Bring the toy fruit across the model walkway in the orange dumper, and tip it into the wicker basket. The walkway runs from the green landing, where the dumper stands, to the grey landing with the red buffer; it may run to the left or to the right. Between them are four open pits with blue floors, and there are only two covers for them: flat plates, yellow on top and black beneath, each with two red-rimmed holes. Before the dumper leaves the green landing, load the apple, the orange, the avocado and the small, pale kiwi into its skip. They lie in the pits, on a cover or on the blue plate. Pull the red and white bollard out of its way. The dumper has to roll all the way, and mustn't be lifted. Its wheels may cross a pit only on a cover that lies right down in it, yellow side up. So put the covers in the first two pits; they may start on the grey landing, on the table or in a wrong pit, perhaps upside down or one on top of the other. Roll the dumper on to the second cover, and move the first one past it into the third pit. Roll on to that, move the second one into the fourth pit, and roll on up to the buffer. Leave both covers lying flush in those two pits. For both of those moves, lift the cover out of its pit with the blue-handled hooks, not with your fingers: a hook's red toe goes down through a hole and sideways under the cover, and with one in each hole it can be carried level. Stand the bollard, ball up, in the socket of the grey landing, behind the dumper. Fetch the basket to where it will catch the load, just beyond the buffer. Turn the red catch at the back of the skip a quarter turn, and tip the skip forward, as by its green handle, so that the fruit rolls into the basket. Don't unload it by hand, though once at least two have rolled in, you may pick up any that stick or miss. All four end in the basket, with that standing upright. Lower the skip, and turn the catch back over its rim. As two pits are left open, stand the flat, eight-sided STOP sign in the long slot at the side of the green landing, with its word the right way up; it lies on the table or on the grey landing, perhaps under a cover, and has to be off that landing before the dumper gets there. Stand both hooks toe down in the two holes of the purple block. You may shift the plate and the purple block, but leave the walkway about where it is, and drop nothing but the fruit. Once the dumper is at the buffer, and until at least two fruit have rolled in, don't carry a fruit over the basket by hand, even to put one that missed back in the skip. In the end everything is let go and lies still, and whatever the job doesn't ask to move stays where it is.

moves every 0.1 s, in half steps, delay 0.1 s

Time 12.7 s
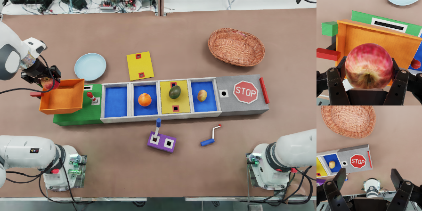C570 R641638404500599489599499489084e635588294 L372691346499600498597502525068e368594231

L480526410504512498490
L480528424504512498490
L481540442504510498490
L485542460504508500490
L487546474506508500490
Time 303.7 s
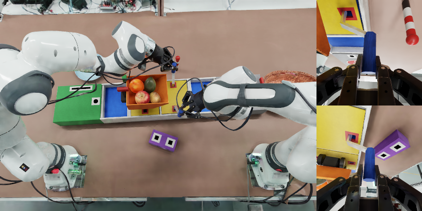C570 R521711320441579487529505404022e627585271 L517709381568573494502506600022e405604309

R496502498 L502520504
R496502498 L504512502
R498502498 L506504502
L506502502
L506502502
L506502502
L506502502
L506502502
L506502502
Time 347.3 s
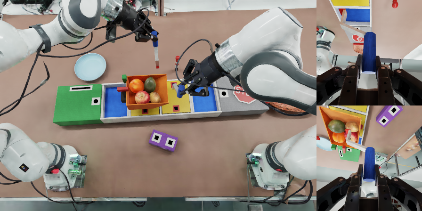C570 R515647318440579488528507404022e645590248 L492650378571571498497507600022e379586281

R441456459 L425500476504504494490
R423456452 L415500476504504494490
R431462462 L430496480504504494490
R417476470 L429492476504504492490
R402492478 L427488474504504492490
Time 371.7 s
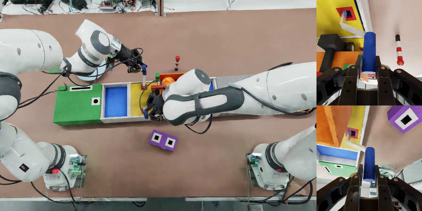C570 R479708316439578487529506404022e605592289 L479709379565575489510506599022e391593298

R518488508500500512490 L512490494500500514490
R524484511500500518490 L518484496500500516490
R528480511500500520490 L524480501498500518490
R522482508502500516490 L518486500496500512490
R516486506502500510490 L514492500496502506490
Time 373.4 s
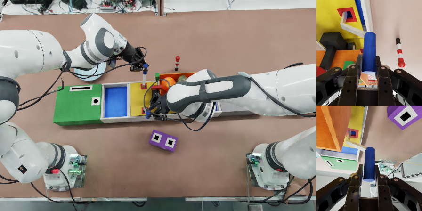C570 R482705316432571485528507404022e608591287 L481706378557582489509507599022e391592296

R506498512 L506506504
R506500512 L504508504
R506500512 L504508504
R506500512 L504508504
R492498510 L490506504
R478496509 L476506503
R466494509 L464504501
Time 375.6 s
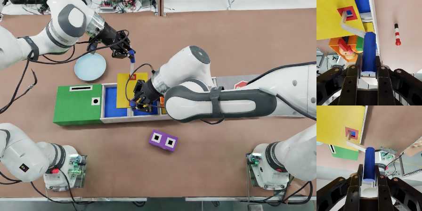C570 R469671315437577486529506405022e614588279 L468674377563577487512507599022e376586283

R530424513 L532412503502496494490
R554442515 L556430507
R558466517 L560454507
R572484516 L578474508502496500490
R584498518 L592492510
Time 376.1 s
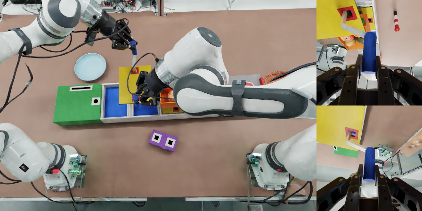C570 R476659315440578485530505405022e621586272 L474660377565575488511506599022e375586281

R582506520 L590504514500494500490
R592506522 L600510518
R595506524 L606510520500494500490
R586504522 L598506520500494500490
R590502522506500504490 L604504520500494498490
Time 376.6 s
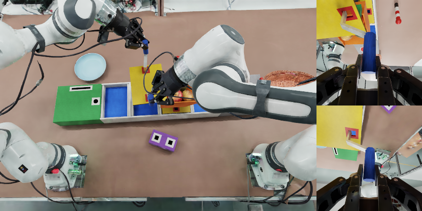C570 R492659316440579485529504404022e630586263 L488660377565576490508506599022e380587284

R586500520506500504490 L600504518500494498490
R580500520504500504490 L596502518500494498490
R558500517 L574504516
R548500517 L566504513
R538500517 L558502513500494498490
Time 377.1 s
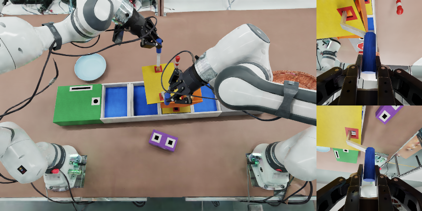C570 R505659317440579486528504404022e639587256 L500661378565576491507506600022e386589289

R534500517 L556502513
R532500517 L554500513
R526498517 L550502511
R524498515 L546502511
R520498514 L544502511
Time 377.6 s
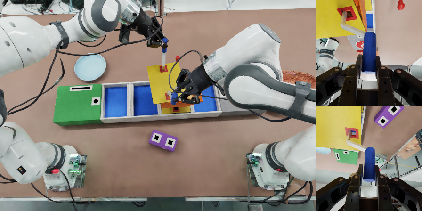C570 R511660318440579486528504404022e642588252 L506660379565576492505507600022e389590291

R520498514 L544502511
R520496514 L544502511
R514496514 L540502511
R508496514 L534502511
R504498514 L528502511
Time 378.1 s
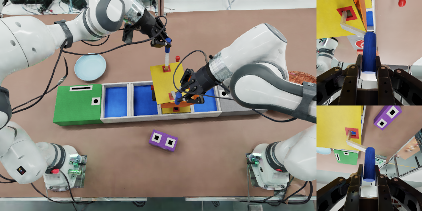C570 R514660318440579486528504404022e644589251 L509660379565576491505507600022e391591292

R500498516 L526502511
R498498514 L524502511
R498496514 L522504508
R496496512 L518504508
R496496512 L516502506
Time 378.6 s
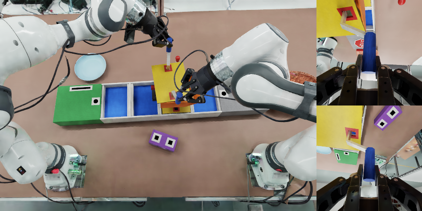C570 R515660318440579486529505404022e645589250 L510661379565576492505507600022e392591293

R496496512 L514500506
R496496512 L514500506
R496496512 L514500506
R498498512 L514502506
R496498510 L512502506
R496498510 L510502504
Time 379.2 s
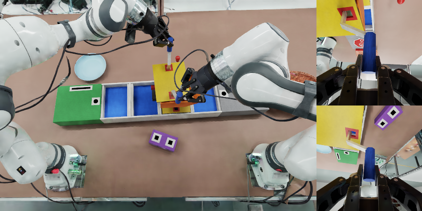C570 R515659319439578486529505404022e645589250 L511661380565575493504506600022e392591293

R496500508 L506502502
R496500508 L504500502
R496500506
R496500506
R496500506
R496500506
R496500506
R496500506
R496500506
R496500506
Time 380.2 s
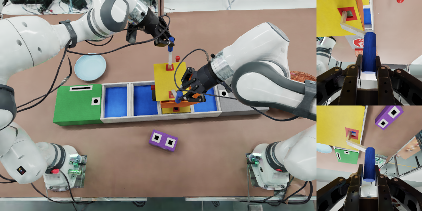C570 R515659319439578486529506404022e645589250 L512661381565575493504506600022e393592294

R496500504
R496502504 L502500496
R496502504 L502498496
R498502504 L502498496
R498502504 L502500496
R498502504 L500500496
R498502504
R498502504
R498502504
R528502505 L530500499500498500490
R558502507 L558500499500496500490
R570502508 L570500500
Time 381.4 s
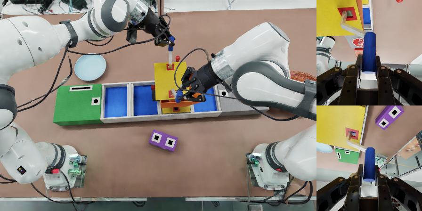C570 R516660320439578486529506404022e646589250 L514660381566575494503505600022e394593295

R592498504 L586504498498496502490
R606494504 L594506498
R600494502 L586504498498496504490
R606494502504502498490 L590504498
R610498504 L592502498500496502490
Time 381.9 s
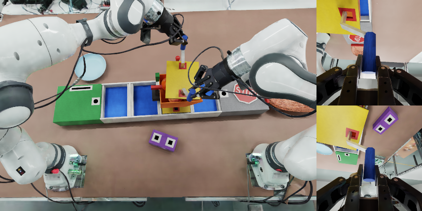C570 R529659321437576484529504404022e652592244 L528661382567574496500506600022e402597299

R600500504504500494490 L584500498
R604502506504500494490 L588500498500496502490
R608502506502500494490 L592502500500496504490
R598502506504502494490 L584500500
R604504506504502494490 L592502500502496504490
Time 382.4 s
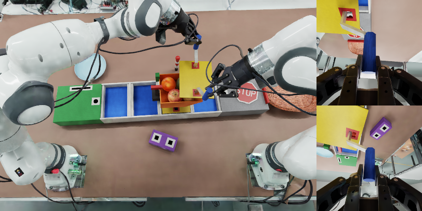C570 R545659323438576483529502404022e658597237 L543661383567574497497506600022e411605303

R606506506504502494490 L596504498
R598506504504500494490 L586504498500498502490
R598518504504500496490e509538444 L588516496
R598530504504502496490e505538444 L590528498500500504490
R580530502506502494490 L570526496
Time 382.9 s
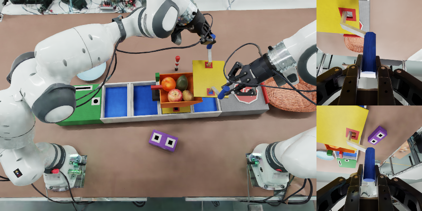C570 R560660324438576482530501404022e660602231 L557663384568574499494507600022e421615308

R580542502506502494490 L574536496
R578548500506502494490 L576544494
R564540499504502494490 L560534491
R552556497504502496490 L552552489
R540570495504500496490 L542566487
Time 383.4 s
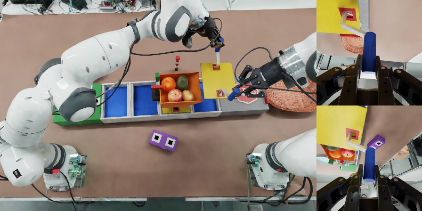C570 R571668325438577482529501404022e660604226 L568671386567574498494508600022e429628311

R530558495506500496490 L528552487504502504490
R522570498506502494490e492508484 L520558488506500504490
R516576500506502494490e488502492 L516564490506500502490
R512562500504502496490 L512550490506502502490
R502566498 L502560488506502500490
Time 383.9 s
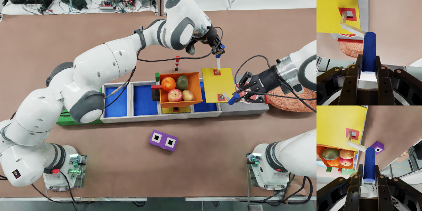C570 R575681325439577483529502404022e659605226 L570684386566575498493508599022e432635312

R490570498 L496564486506504500490
R474570497 L482564484506506500490
R460570495 L470560481506506500490
R450564493e479456558 L460550481504508500490
R446556491498496496490e477454561 L452536479504508500490
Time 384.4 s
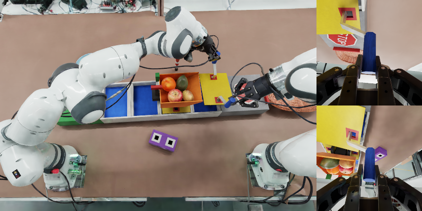C570 R572692325438577486527505404022e658602228 L569697386566575500491508599022e432635312

R454544491496496494490 L454518479504508500490
R462538491496496494490 L456508479504508500490
R466532489496498496490 L460504479504508500490
R468526489 L464504481506508500490
R470524489 L468504481506508500490
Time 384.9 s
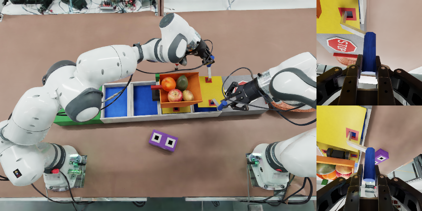C570 R567699325439578486527504404022e655597235 L563703386566575499492508599022e430632313

R474524489 L472506481506506500490
R476524489e479480530 L474504481506506500490
R478524490e475480529 L476504481506506500490
R478524492 L476504483506508500490
R484520494 L480498486506508500490
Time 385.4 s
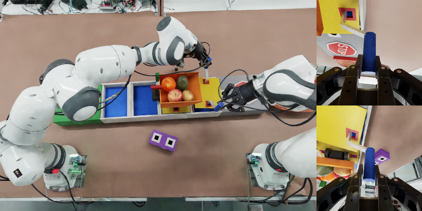C570 R564702324439578486528505404022e654595238 L561706386566575500491508599022e429630313

R488514494 L482492486504508500490
R488508494 L484488486506508500490
R488504494 L484488486506508500490
R488502494 L484488486506508500490
R488502494 L486488486506506500490
R488502494 L486488486506506500490
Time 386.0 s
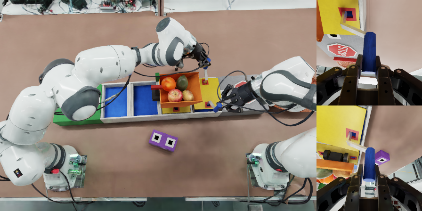C570 R564703324439578486528504404022e652594239 L561707386566575499492508599022e429630313

R488502494 L486488486506506500490
R488502496 L486488488506506500490
R490502496 L486488488506506500490
R490500496 L486490490504506500490
R490500498 L486494490504506502490
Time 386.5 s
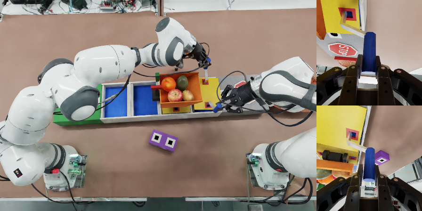C570 R564704324440578486528504404022e652594240 L561706385566575499492508599022e428629313

R490498498 L486498492504506502490
R490498498 L486500492504506502490
R490498498 L486502492504506502490
R490498498 L488500492504504502490
R490498498 L488500492
R490498498 L488500492
R492500498 L488500492
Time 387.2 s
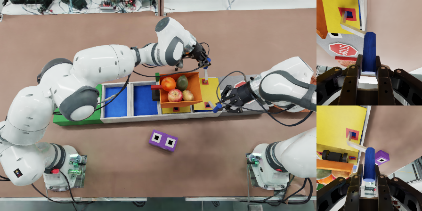C570 R563703323440578485528504404022e652594240 L560706385566575499493507599022e428628312

R496500498 L488498492
L488498492
L488498494
L488498494
L488500494
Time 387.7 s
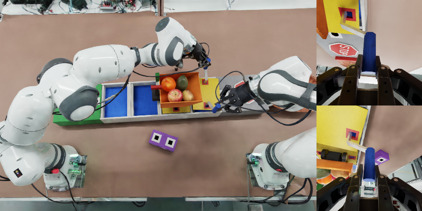C570 R562704323440578484529503404022e652593241 L560706385566575499493507599022e428628312

L488500494
L488500494
R504500500 L486500494
R508500500 L482498494
R508500500 L484498494
R508500500 L486498494
R508500500 L488500496
R508500500 L490500496
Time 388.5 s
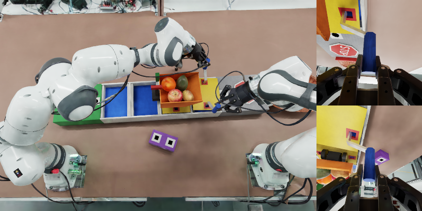C570 R562704323440578484529503404022e652593241 L559705384566575500493507600022e427627312

R508500500 L490500496
R508500500 L492500496
R508500500 L492500496
R508500498 L492500496
R508500498 L492500496
R506498498 L492500496
R504498496 L492500496
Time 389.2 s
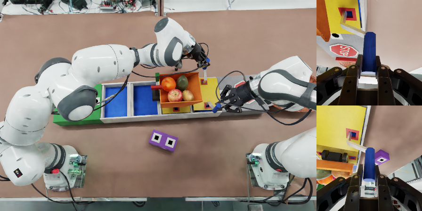C570 R563704324440578485528503404022e651593241 L559705384566575500494506600022e427627312

R504498496 L494498496
R504498496 L496500498
R504498498
R504498498
R504498498
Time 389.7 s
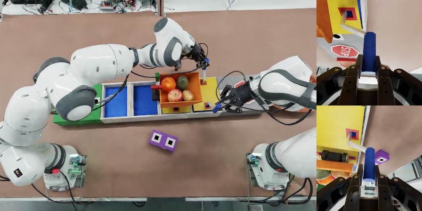C570 R563704323440578484528502404022e651593241 L558705384566575499494506600022e427626312

R504498498
R504498498
R504498498
R502498498
R502496498
R502496498
R500496498
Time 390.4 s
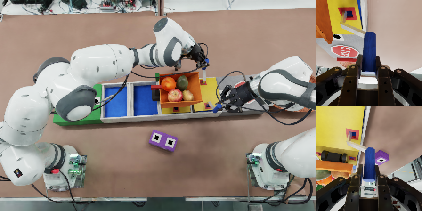C570 R564704323440579484528502404022e651593241 L558705384566575499494506600022e427626312

R500496498
R500496498
R498502498 L504504500
R498508498 L508508500
R498516498 L508518500
R498524498 L508526500
R496528500 L508534502
R494532502 L508536506
R490528504 L510532508
R486528504e473480535 L508530508
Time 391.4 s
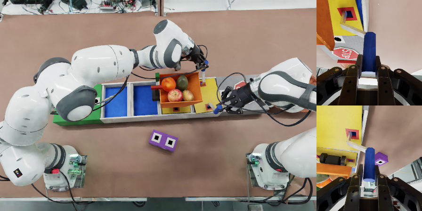C570 R565706323441579484528502404022e651593241 L558708383565576499494506600022e427626312

R484530504e469478539 L504528508
R480530504 L500528508
R480530504 L498526508
R478530504 L500522508
R476528501 L502518508
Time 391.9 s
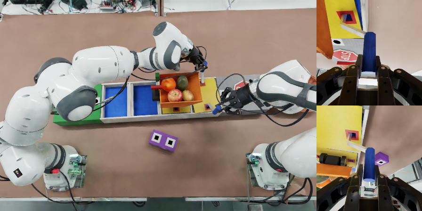C570 R564708323439578485528503404022e650593242 L557710383565576499494506600022e427626312

R476524501 L502516508
R478522502 L504514508
R478518502 L504512508
R478518502 L504512508
R478516502 L504510508
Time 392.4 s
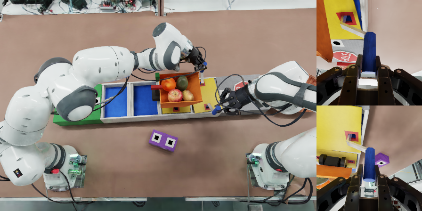C570 R564709323440578485528503404022e649592244 L557711383565576499494506600022e427626312

R478516502 L504510508
R478516502 L504510508
R478516502 L504510508
R478516502 L504510508
R482516502 L506510506
R488514502 L508508504
R494512502 L508504504
R498508502 L508498504
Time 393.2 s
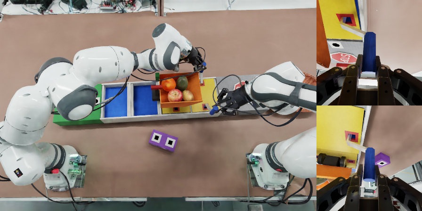C570 R561710323440578485529504404022e648591246 L556713384565576499494506600022e427627313

R500506500 L508496504
R502506500 L508496502
R502506500 L508496502
R502506500 L508496502
R502506500 L508496502
R502506500 L508496502
R502506500 L508496502
R502504498 L506496502
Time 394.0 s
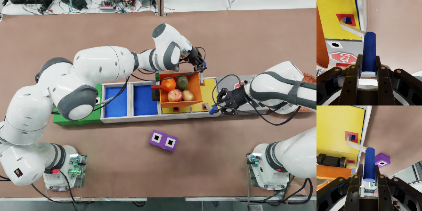C570 R561711323440578485529503404022e647590248 L557713384566575500494506600022e427627313

R502504498 L504498500
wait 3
R504502498 L504500502
R508502498 L508500502
R510502498 L510500502
R514500498 L512502502
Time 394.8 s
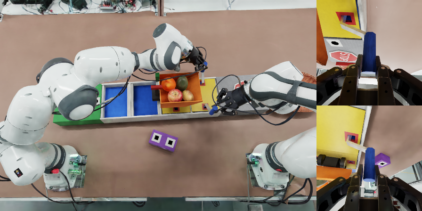C570 R561711323440578485528503404022e647590248 L558712384567575500494505600022e428628313

R516500498 L508504500
R520500498 L504504500
R522500498 L502504500
R526500499e494506478 L500504498
R524500499e494506478 L500504498
